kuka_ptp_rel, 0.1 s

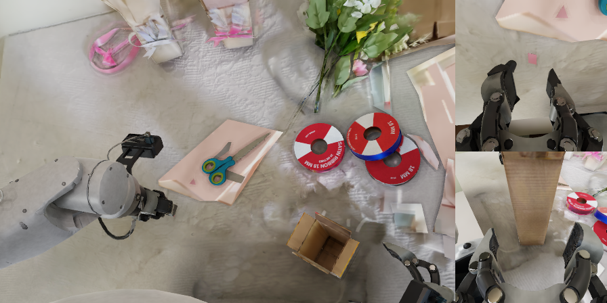R joints -56 -5 -23 -111 -54 14 -57, 152 -203 116, 58 80 -18, 81 -59 0, 91. L joints 43 -47 -18 -110 31 49 -75, 298 160 49, 4 -1 -100, -21 -98 0, 37. Camera 122 -218 855, 31 27 -91, -5 -95 -30

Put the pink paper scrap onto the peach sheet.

R: PTP_REL {A1 0.01, A2 0.52, A3 -0.02, A4 -0.33, A5 -0.18, A6 -0.13, A7 -0.07}
R: GRIP(91.9)
L: PTP_REL {A1 0.00, A2 0.03, A3 -0.06, A4 0.05, A5 0.03, A6 -0.09, A7 -0.02}
L: GRIP(35.7)
